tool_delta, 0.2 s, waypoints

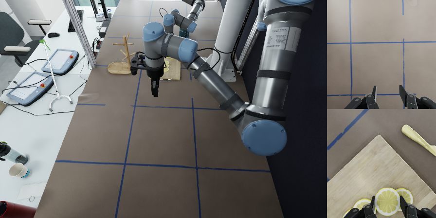R 35 952 1220, 0 100 0, 74 0 68, 57. L -36 655 572, 0 100 0, 5 0 100, 56. Camera 999, 0 82 58, 100 0 0

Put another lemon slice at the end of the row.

R497488500500500535460 L500500500500500500501
